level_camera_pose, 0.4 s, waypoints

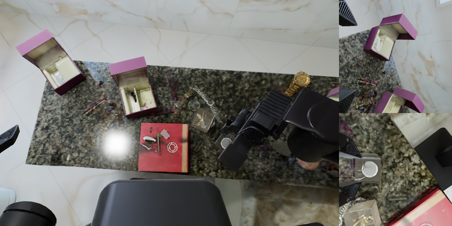R 200 668 120, -1 100 0, -77 0 63, 42. L -434 558 161, 38 58 72, 88 2 -48, 103. Camera 742, 0 96 29, 100 0 0
R550667280499600500423500563042 L391639290538558572588502452103

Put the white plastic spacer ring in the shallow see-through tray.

R513665281496600499423498564042
